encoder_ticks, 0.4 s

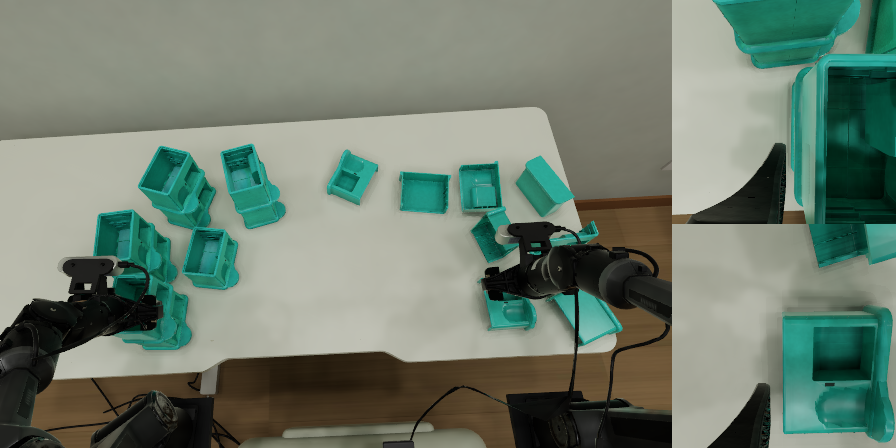R joints 3 90 -28 1 23 -2, 230 -297 97, 15 1 -99, 7 -100 0, 98. L joints 38 67 -22 -24 33 54, 187 390 146, 34 0 -94, 1 -100 0, 87. Camera 25 8 852, 40 3 -91, -1 -100 -4
2083,3069,1731,2058,2306,2026,98,2480,2809,1793,1777,2428,2660,87

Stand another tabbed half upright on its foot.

2083,3069,1731,2058,2306,2026,99,2483,2733,1694,1845,2598,2580,88
